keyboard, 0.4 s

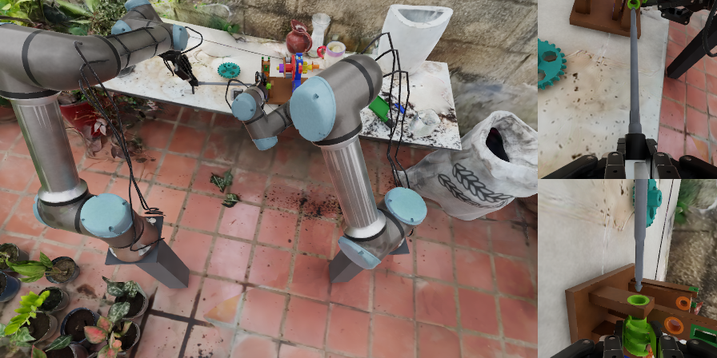R 3 857 909, 22 50 84, 2 -86 51, 30. L -280 847 923, 45 87 -21, 4 -26 -97, 23. Camera 944, 2 87 50, 100 -2 0

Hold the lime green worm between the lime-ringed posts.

R> f1 w4 x30 L> x23
